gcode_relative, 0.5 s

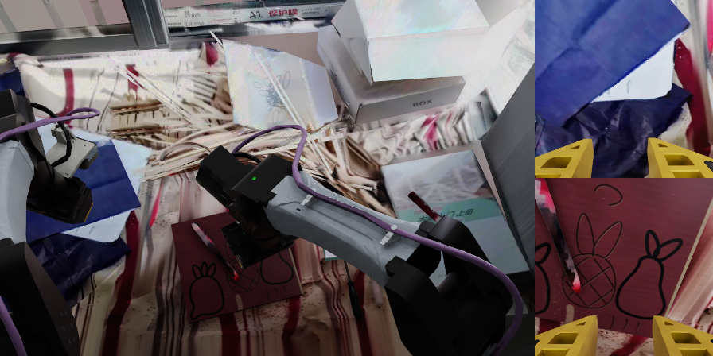R 293 29 81, 8 3 -100, 39 -92 1, 31. L 377 333 117, 14 0 -99, -38 -92 -5, 31. Camera -4 42 864, 48 -4 -88, -8 -100 0

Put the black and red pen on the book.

T1 G91 G1 X23.2 Y47.3 Z-0.7 A-0.3 B0.8 C5.6 S32.2
